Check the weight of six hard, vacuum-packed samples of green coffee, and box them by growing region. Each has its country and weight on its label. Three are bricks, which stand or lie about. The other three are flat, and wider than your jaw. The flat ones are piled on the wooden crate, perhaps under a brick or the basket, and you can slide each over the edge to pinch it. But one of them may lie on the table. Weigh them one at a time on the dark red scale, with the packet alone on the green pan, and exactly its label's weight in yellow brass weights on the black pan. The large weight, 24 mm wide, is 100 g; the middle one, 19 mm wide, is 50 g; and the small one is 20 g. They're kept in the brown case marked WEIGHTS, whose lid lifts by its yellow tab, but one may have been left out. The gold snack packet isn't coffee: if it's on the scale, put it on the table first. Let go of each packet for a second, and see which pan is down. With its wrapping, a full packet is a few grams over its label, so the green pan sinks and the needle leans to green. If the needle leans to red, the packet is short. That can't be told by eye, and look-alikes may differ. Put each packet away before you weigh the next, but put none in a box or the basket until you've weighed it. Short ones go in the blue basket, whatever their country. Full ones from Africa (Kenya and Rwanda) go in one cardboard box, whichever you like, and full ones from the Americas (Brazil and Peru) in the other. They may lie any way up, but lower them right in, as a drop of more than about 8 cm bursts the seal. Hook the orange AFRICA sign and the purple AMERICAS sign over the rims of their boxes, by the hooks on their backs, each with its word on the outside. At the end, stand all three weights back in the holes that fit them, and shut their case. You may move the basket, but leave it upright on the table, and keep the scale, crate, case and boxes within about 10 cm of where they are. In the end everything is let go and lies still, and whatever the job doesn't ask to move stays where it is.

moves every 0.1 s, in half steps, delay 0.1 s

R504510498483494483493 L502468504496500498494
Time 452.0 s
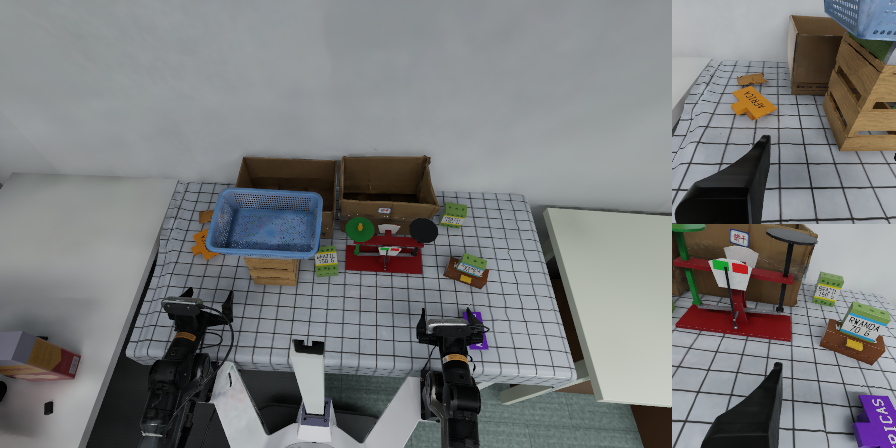C557 R572724329511537592598481496101 L423724342511536593599497489100

R510520495463486467493 L504436506492500497494
R516528495444476448488 L511388513485500493486
R521530492435470437491 L515360517479500490488
R527532492430464433487 L518352527477500488484
R529534492428460434491 L519356531477500488489
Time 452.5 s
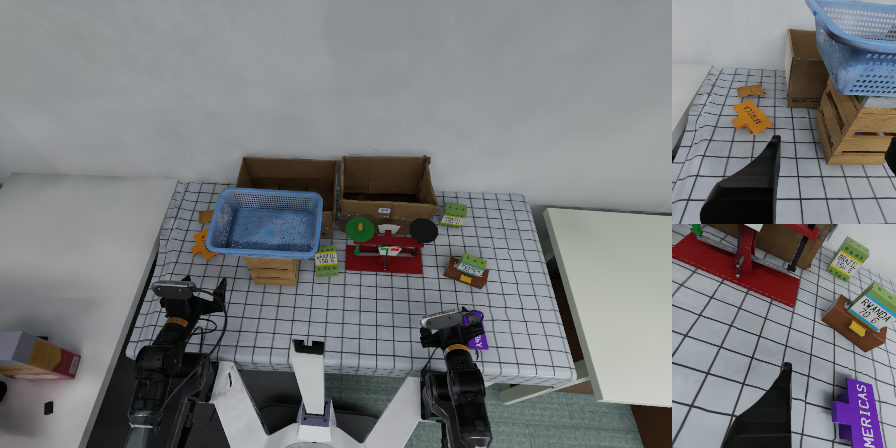C557 R574729328513564576587456522082 L425702344512543589599492490079

R532534493427454438488 L514388545475500494487
R532534493425452440491 L509416557474500498492
R532534493425448444487 L503458584464502501487
R533532491425450448491 L499484604458502505490
R536530493425446448489 L506506616456506502494
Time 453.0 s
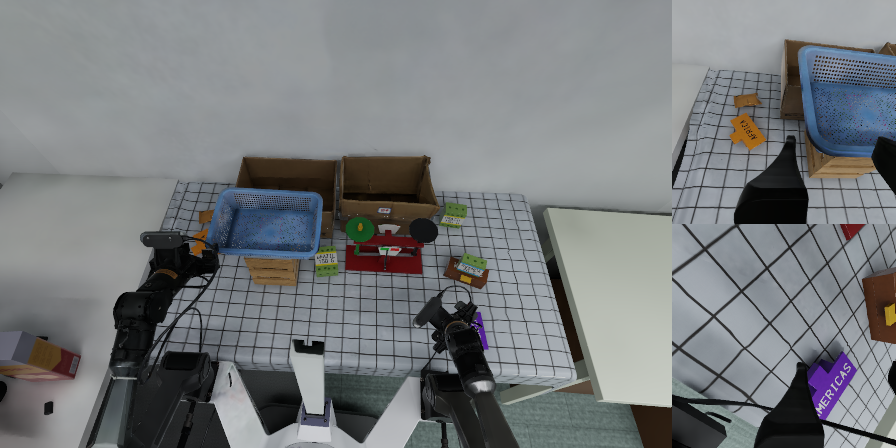C557 R580736327524588542552452571062 L426685358512560579599490492058

R538528493424446450493 L515518615455506494500
R536526493424448452500 L518518593465504489500
R536524493424448454500 L518516571473502488500
R532518493439458463500 L511510539483502491500
R528512496449466470500 L508502519492500495500
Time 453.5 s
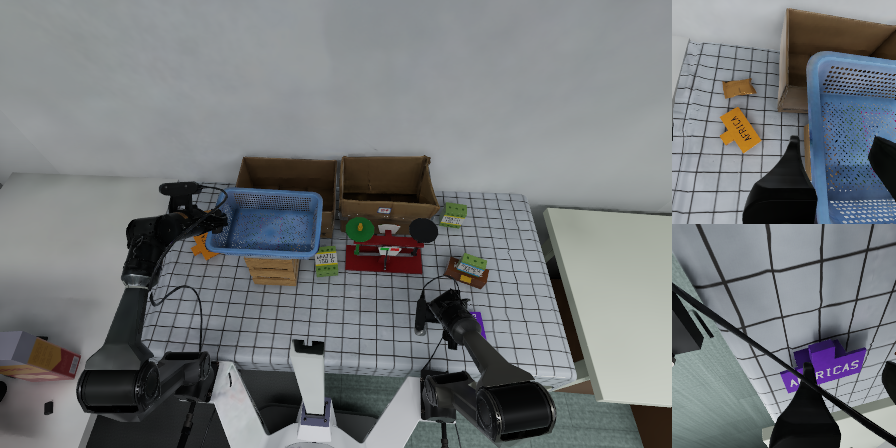C557 R586743326543590507510487599055 L428689376517577562598484493057

R520504496470480480500 L505500508
R512500497485490489500 L504500504
R510498497493496493500 L504500504
R508496497494498495500 L504500504
R508496497494498495500 L504500504
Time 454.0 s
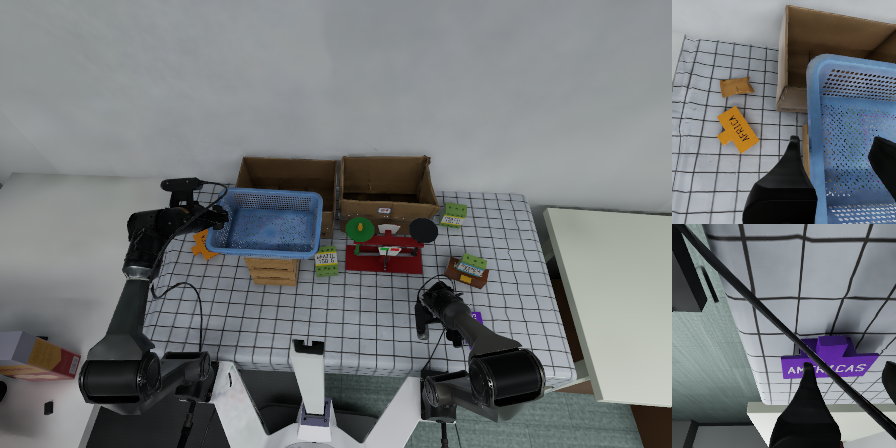C557 R587744326548588501501498600055 L428689377517577561598483493057

R506496498496498496500
R504498498
hold
hold
hold
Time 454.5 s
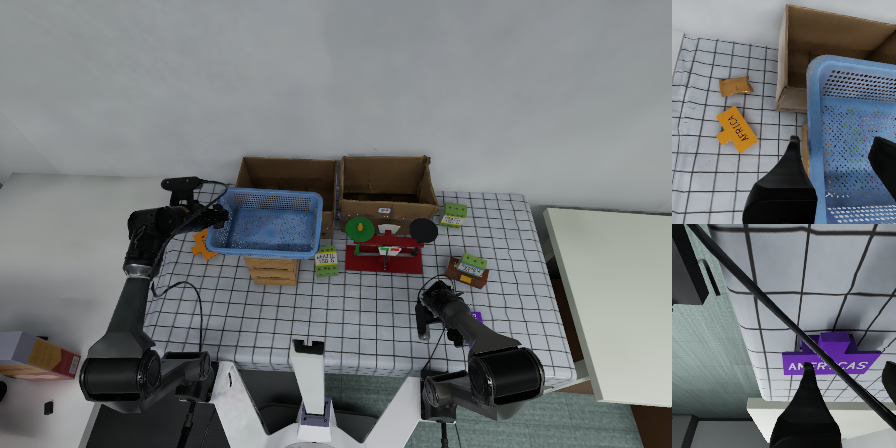C557 R588743326549587500501499600055 L428689377517578561598483494057

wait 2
R508528499 L504526506
R518558497500498498500 L507554513
R518570497 L505566518
R516566497 L503564518
R510542499 L501538512
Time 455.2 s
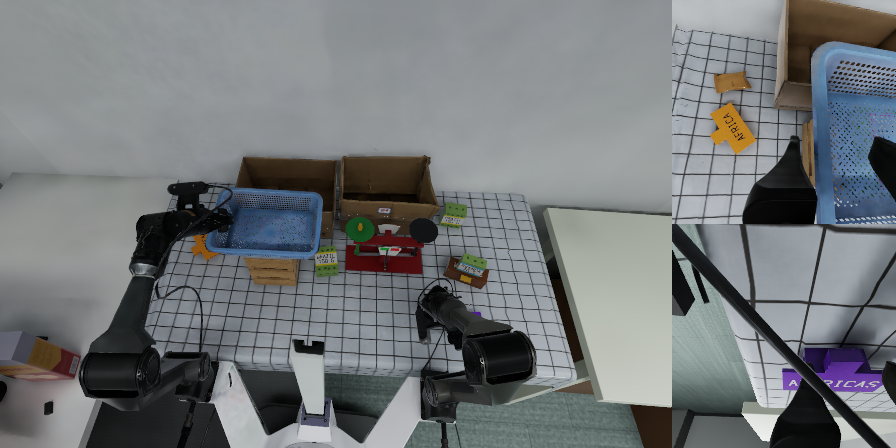C557 R590752325551586500498501600055 L429697379518578560598482494057

R504522498 L501518508
R500510498502504504460 L498506504504502502460
R500506494500504502460 L498506502502502502460
R500506494500502502460 L498506502502502502460
R500506494502502502475 L496506500502502502477
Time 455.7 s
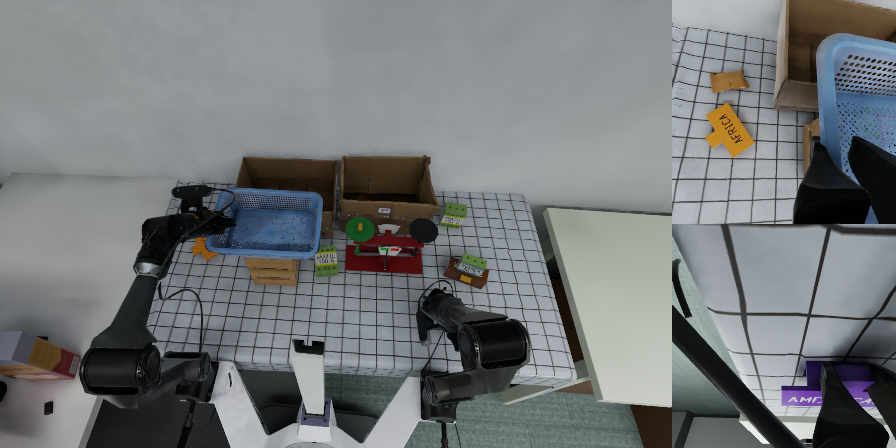C557 R591754326551586501498500600026 L430699380518578560598482494008

R500506494500502502476 L498504500500500502494
R498506496500502502476 L494508498500502504494
R498504494 L494508497498502506495
R498504494 L494508497498502506495
R498504496 L496506498
R498504496 L496508498
R500504494 L494506498
R500504494 L494506497
R500504494 L494506498
R498474500504504502490 L494488498
R495446506506506502490 L494470497
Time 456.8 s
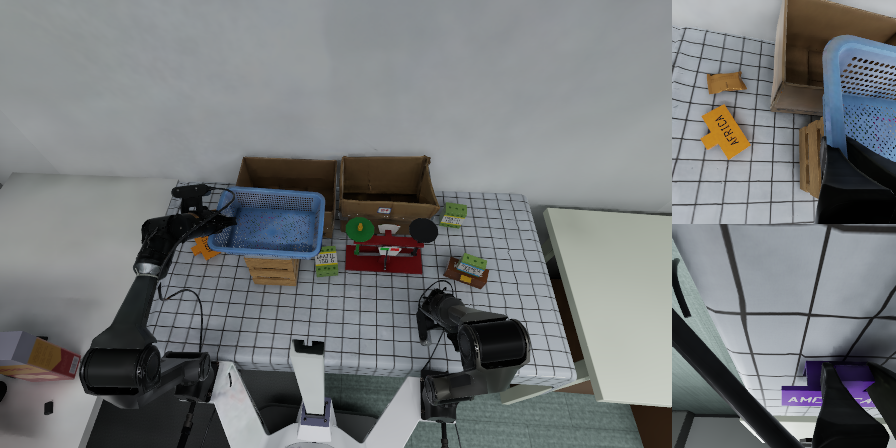C557 R591754326551586501499499600026 L431698380520577561598479495006

R489412539527514506490 L494446497
R488388571547522508490 L496428496
R480380600566534517490 L498430496
R475380610576542522490 L498440496
R467380615581546531490 L502454498500498494496
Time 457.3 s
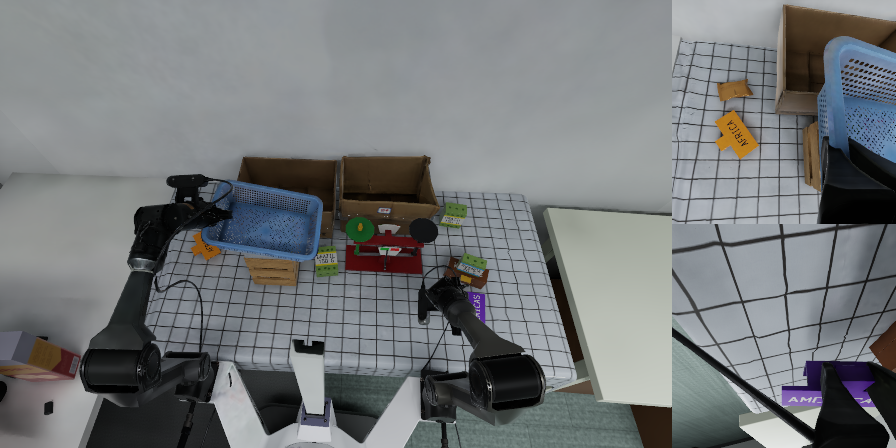C557 R588736340545587521516469594026 L429689380517578560599486491005

R463376617583544537490 L504470500501496492496
R461366616582534539490 L504480502501496492496
R461356614579526538490 L506482502503496492496
R464344605575518534490 L506480502503496492496
R468338597573514532490 L506480502503496492496
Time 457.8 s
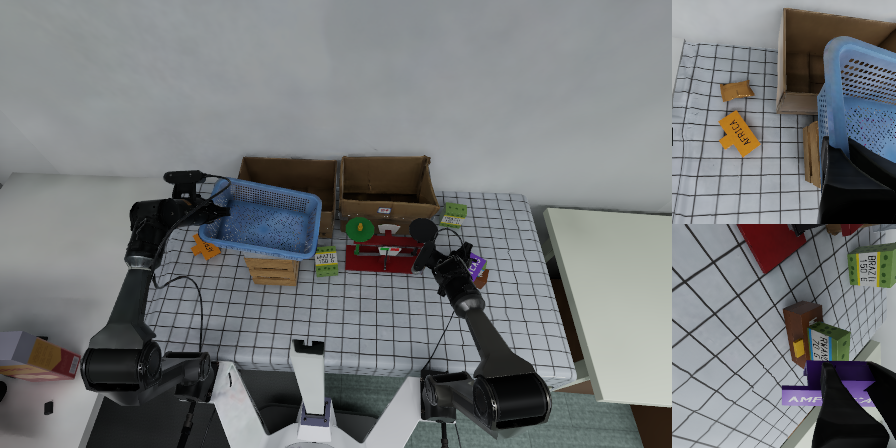C557 R581713362534577554548436561026 L429687380517579559599485492005

R462340597574514542490 L506482502502496494496
R454346600575516552490 L506488502502498494496
R448368601570518567490 L504494500
R444392599563520579490
R444426597549520586490
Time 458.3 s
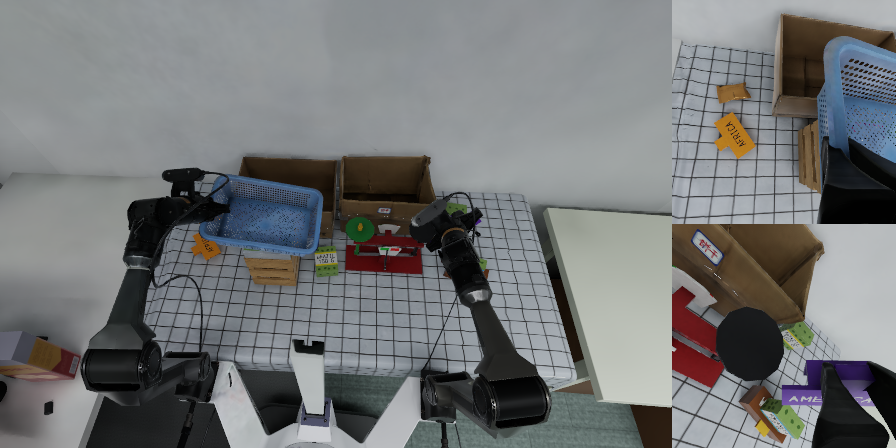C557 R573689382520556581577440523026 L430685380519577560598482493005

R443446593542522591490
R450478578527522584490
R455502566516520577490
R461536541501516558490
R466558525489514543490
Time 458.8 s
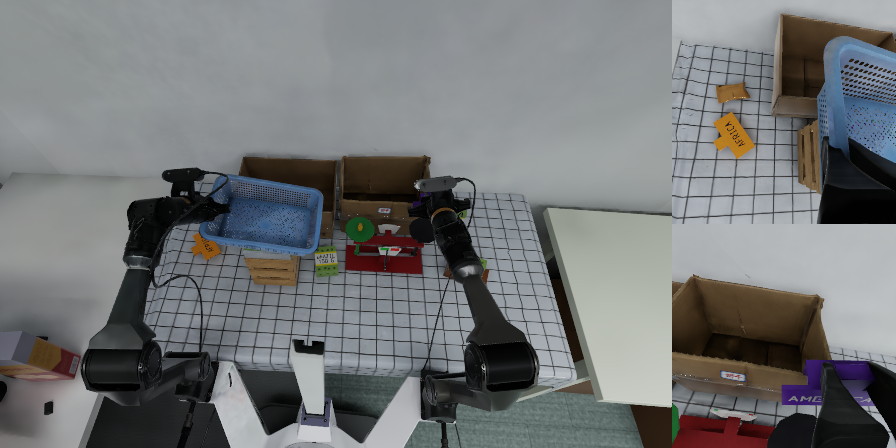C557 R564692396506552585599488501026 L430685380519578560598482493005

R473554508486508527490
R478546498485504515490
R482520495491500507490
R488500497
R490488501
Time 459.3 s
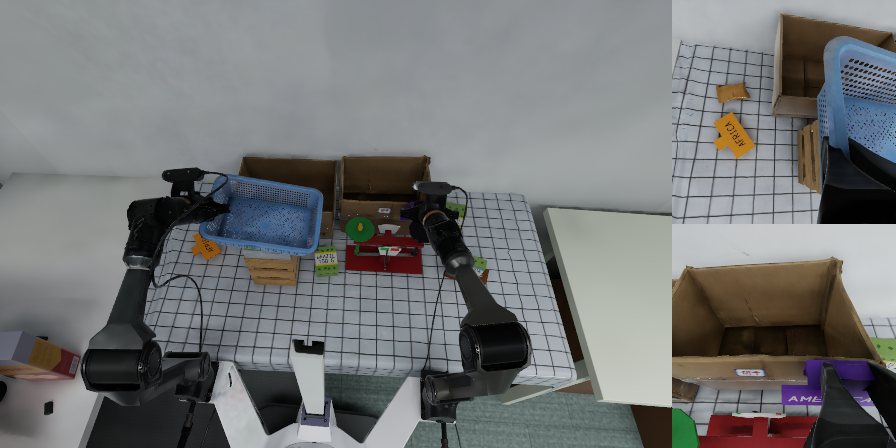C557 R562703397504561579600500496026 L429685380519578560598482493005

R490484501
R492482503
R492482503
R494482502
R494484502
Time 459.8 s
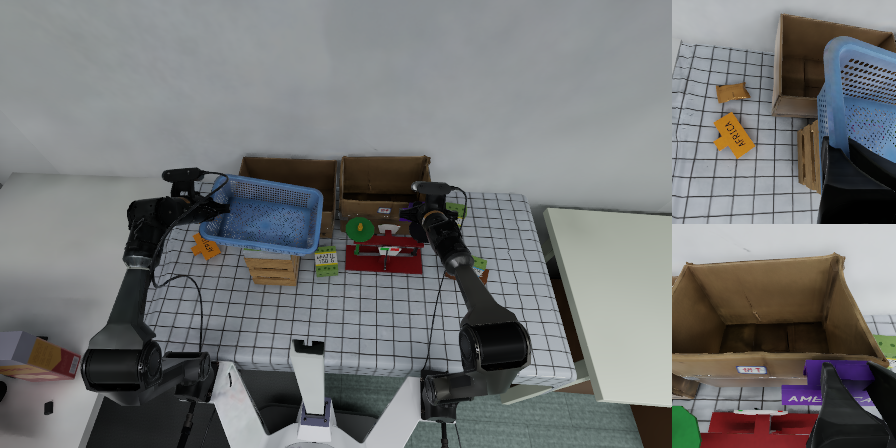C557 R561703397503561579600500496026 L429685380519578560598482493005

R498488502
R498490500
R500494500
R500496498
R500496500
R500496500
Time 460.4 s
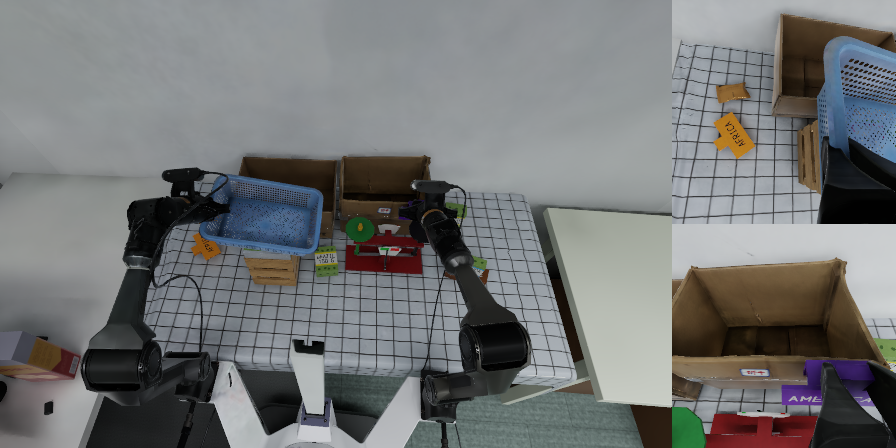C557 R560702397503561579600500497026 L429685380519578560598482493005

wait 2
R503496518
R507496538502502500490
R508502546
R508518546
R509532531
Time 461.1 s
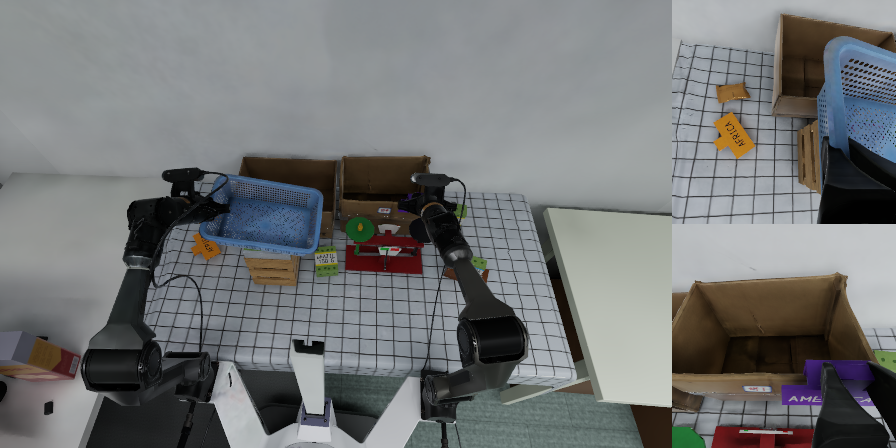C557 R560700402503559581600500497026 L429685380519578560598482493005

R508542519
R505546512
R505550508
R504542506
R504530504
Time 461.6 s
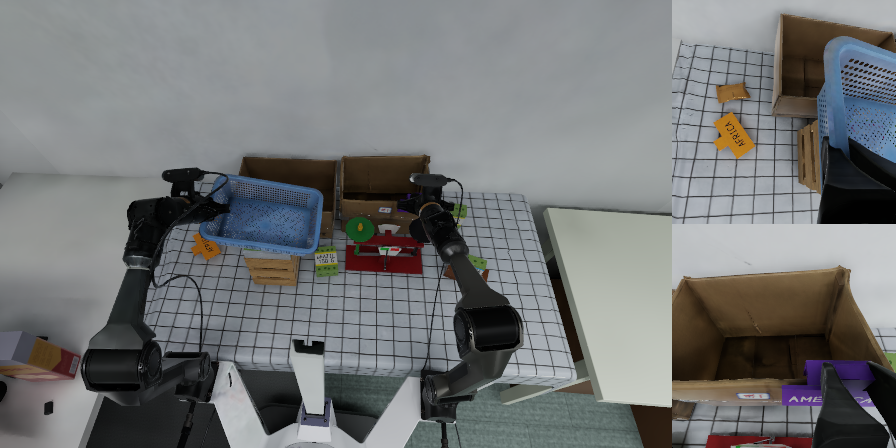C557 R560705405503559581600500496026 L429685380519578560598482493005

R504522504
R504518504
R504518504
R504518504
R504516502
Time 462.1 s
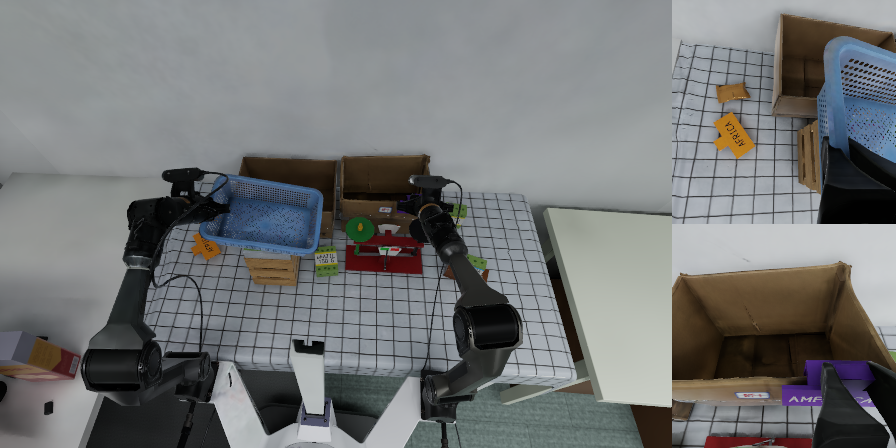C557 R561706405503559581600500496025 L429685380519578560598482493005

R502512500
R502506500
hold
hold
hold
R500500500502500500524
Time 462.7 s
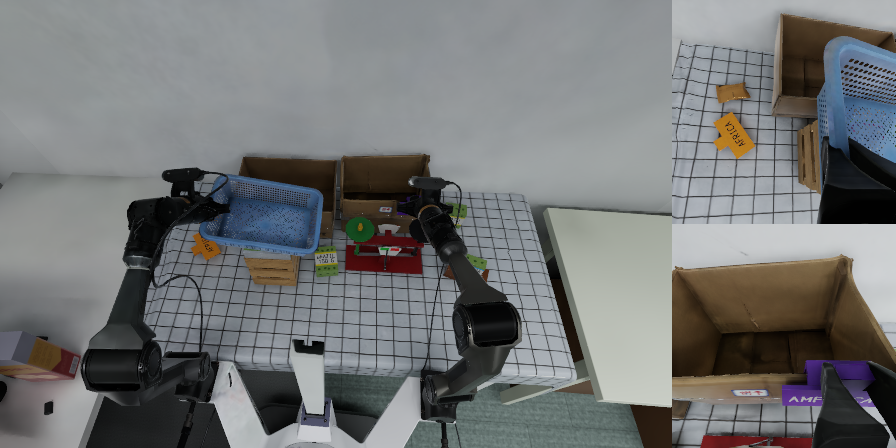C557 R561708405503560580600499496025 L429685380519578560598482493005

R500500500502500500524
R500500500500500500519
hold
hold
hold
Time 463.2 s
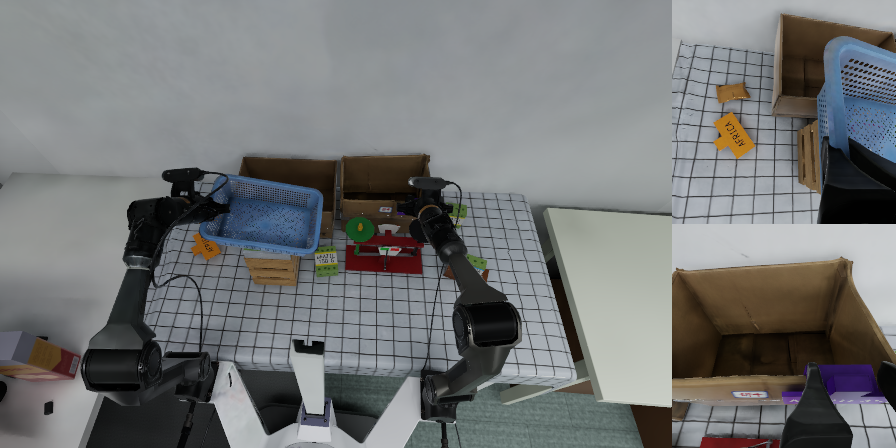C557 R561708405503559581600500497048 L429685380519578560598482493005

hold
R496482478
R493464458498498500500
R471452438496492498500
R450450428494484498500
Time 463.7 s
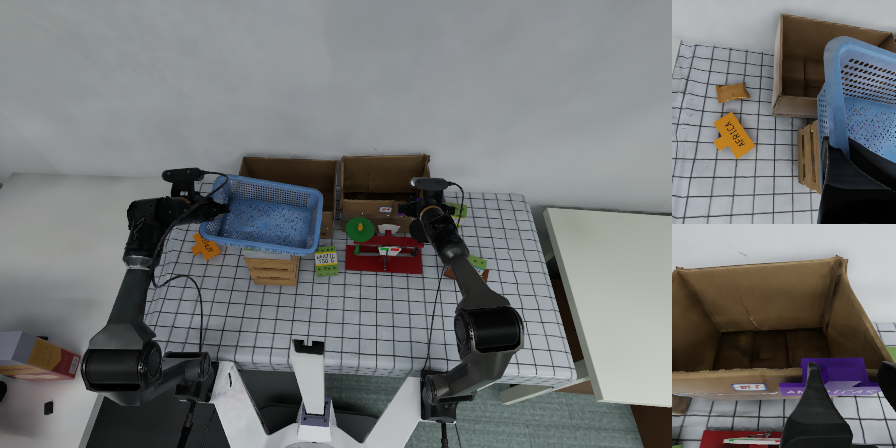C557 R561704401503560580600499497048 L429685380519578560598482493005

R420470430490474499490
R402486436488468497490
R378500436486460497486
R364504431484454497491
R370506434486454499492
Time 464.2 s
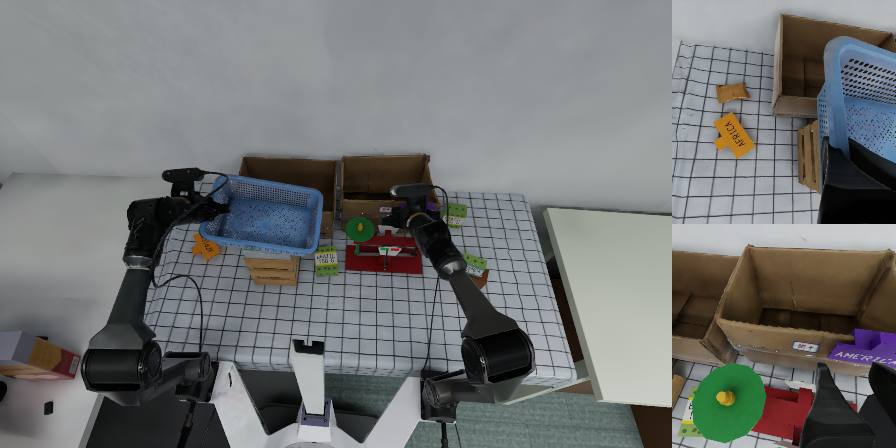C557 R540701388487567573598498520030 L429685380519578560598482493005

R381504442488456499500
R408498457494466500500
R429494468498472500500
R458494481500484500500
R477494492500492500500
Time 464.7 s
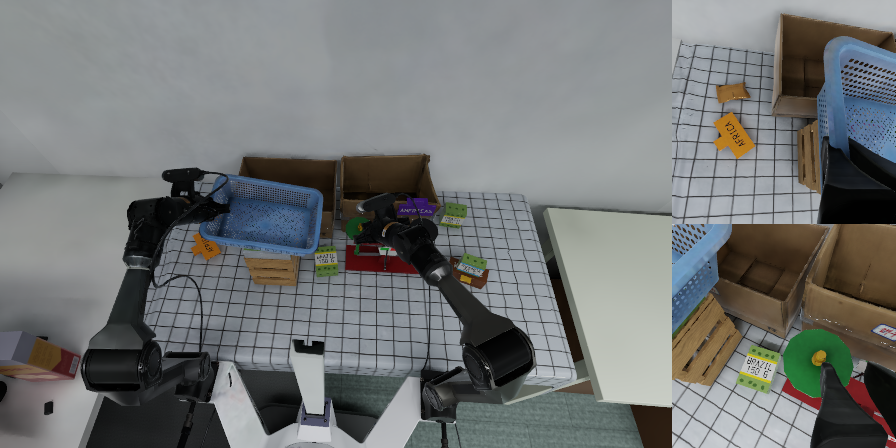C557 R523702379471572564591499542027 L429685380519578560598482493005

R490494497
R494494498
R494494498
R494494498
R494496500
R496498500
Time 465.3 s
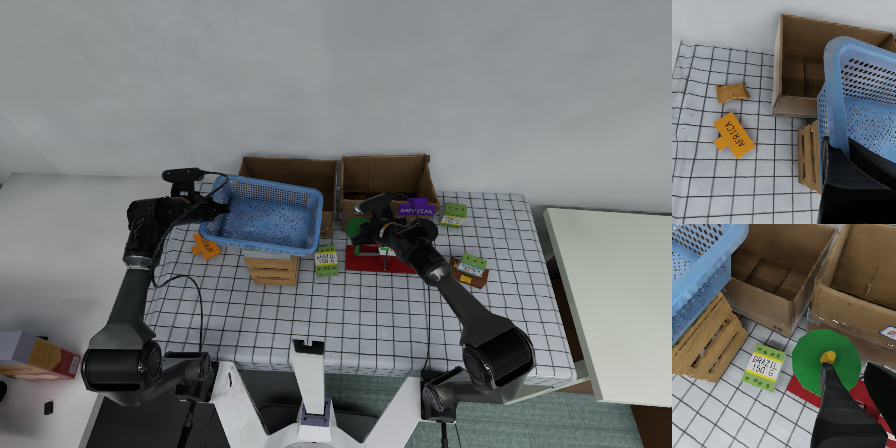C557 R522702379470571563590499543027 L429685380519578560598482493005

hold
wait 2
R491518513
R484536525
R481542534
R483540534
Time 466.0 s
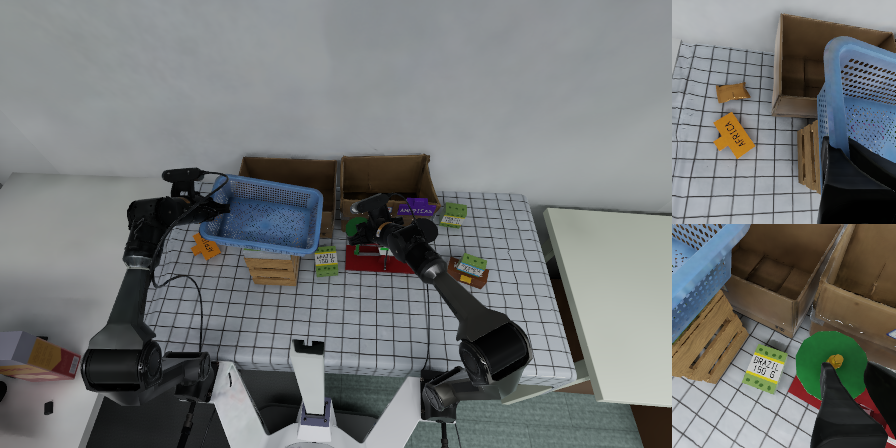C557 R520706381470572562590500544027 L429685380519578560598482493005

R490524523
R495508512
R500500506
R500498504
hold
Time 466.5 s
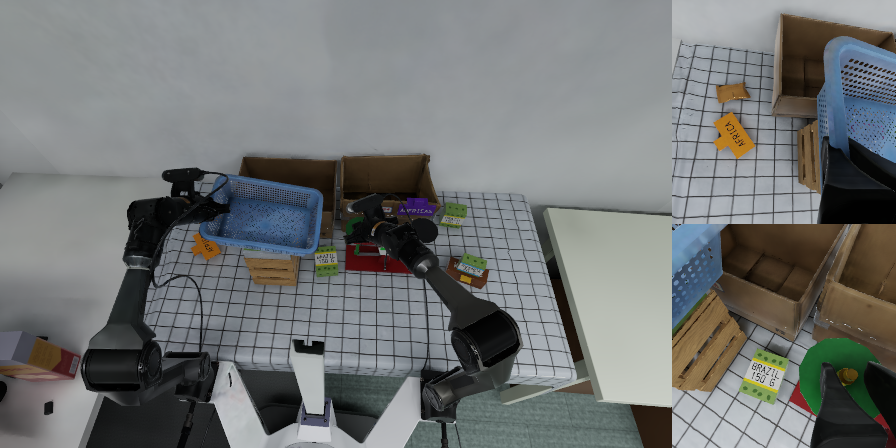C557 R518709383470572562590500543027 L429685380519578560598482493005

R500498504
hold
hold
hold
hold
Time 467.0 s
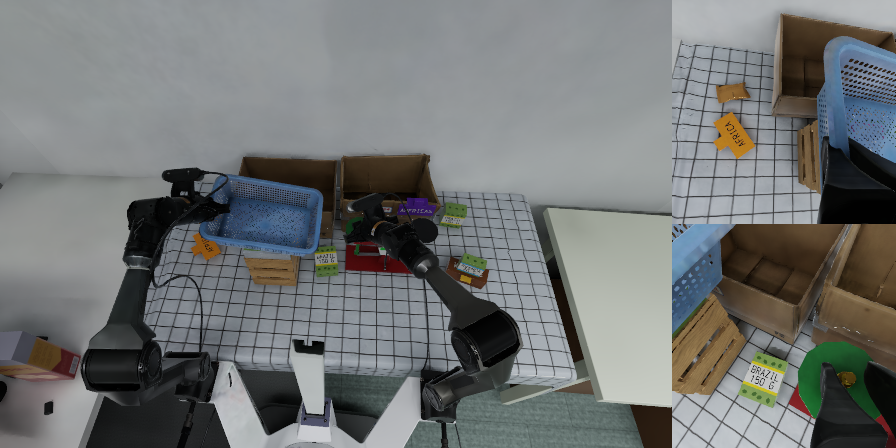C557 R518709384470571564590500543027 L429685380519578560598482493005

R502504498
R502504498500500500480
R502504498500500500480
R500500500500500500492
hold
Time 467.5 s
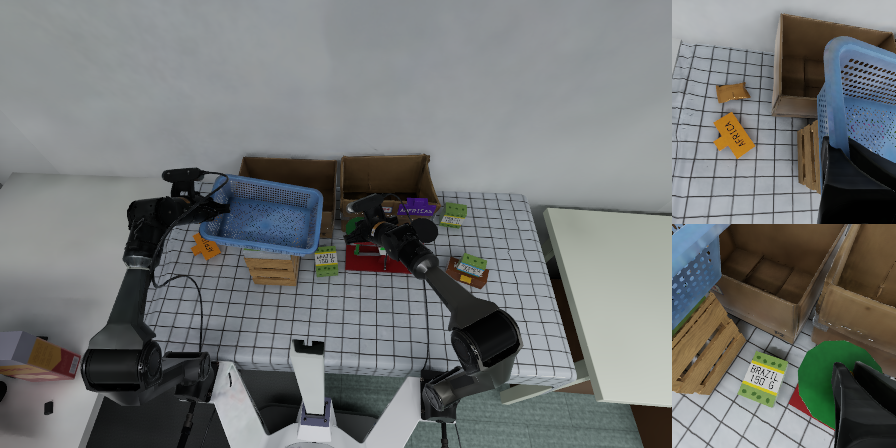C557 R518709384470571564590500543008 L429685380519578560598482493005

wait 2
R502474498
R502448498
R518440497500504500500
R536440495500508502500
R583460489500520504500
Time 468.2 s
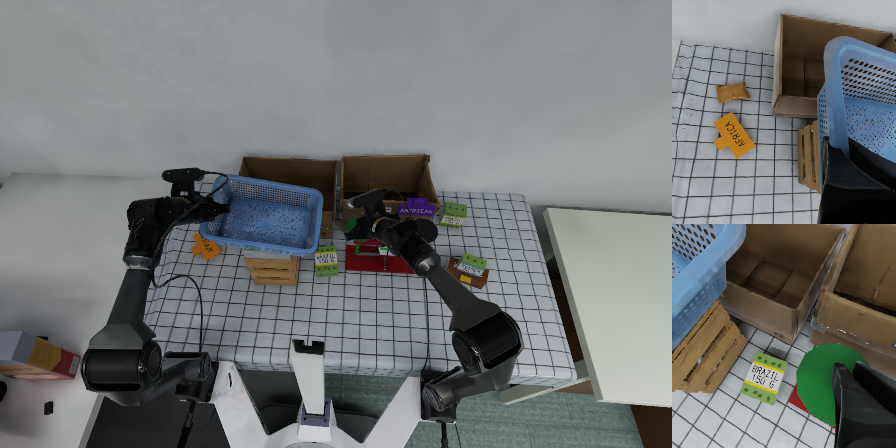C557 R520703383471572563591499542008 L429685380519578560598482493005

R625474484500532506500
R655486477502540506500
R664494470502544504500
R650504472502540500500
R632510473502534498500
